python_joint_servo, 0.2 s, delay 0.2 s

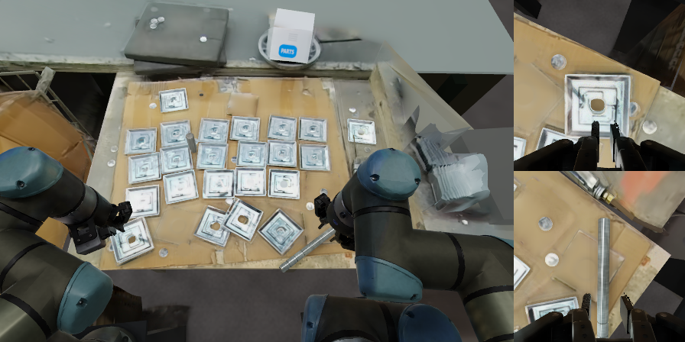R joints 79 -129 148 -109 -90 -130, 224 -212 105, 0 0 -100, -87 -50 0, 35. L joints 59 -116 148 -124 -91 -51, 283 286 80, 1 -2 -100, -35 94 -2, 14. Camera 74 1 752, 44 -8 -89, -10 -99 4
right.servo_j([1.378, -2.255, 2.583, -1.910, -1.571, -2.274])
right.gripper.move(0.035)
left.servo_j([1.036, -2.026, 2.579, -2.156, -1.592, -0.886])
left.gripper.move(0.014)

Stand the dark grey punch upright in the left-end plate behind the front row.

right.servo_j([1.378, -2.269, 2.557, -1.870, -1.571, -2.274])
right.gripper.move(0.034)
left.servo_j([1.005, -1.701, 2.299, -2.195, -1.586, -0.916])
left.gripper.move(0.046)
